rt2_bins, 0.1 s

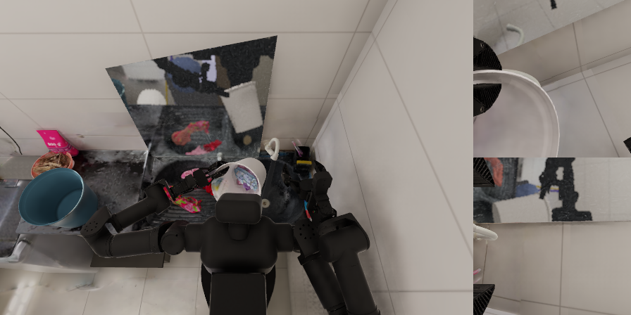R 266 -229 470, 95 14 -27, 14 -99 0, 105. L 344 63 287, 50 -86 0, -81 -47 -34, 15. Camera -173 4 1275, 50 1 -87, 0 -100 0

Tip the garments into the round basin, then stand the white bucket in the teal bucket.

0 128 128 128 128 128 128 0 125 118 126 130 122 122 255
